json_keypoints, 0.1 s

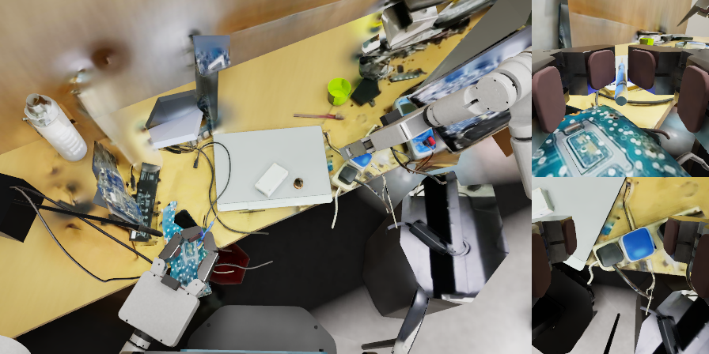R 597 -253 169, 24 29 -93, 52 -85 -14, 101. L 382 144 81, 90 -44 -1, -44 -90 0, 13. Camera 73 -18 1241, 37 1 -93, 2 -100 0
{"right": {"points": [568.9, -288.5, 279.9, 566.1, -202.1, 177.1, 628.4, -304.4, 160.4]}, "left": {"points": [274.3, 196.5, 82.1, 374.9, 129.0, 80.7, 389.4, 158.9, 80.7]}}

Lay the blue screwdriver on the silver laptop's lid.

{"right": {"points": [568.9, -288.3, 279.9, 566.0, -201.9, 177.0, 628.4, -304.2, 160.4]}, "left": {"points": [286.5, 190.0, 82.4, 387.4, 123.0, 80.0, 401.7, 152.5, 79.9]}}
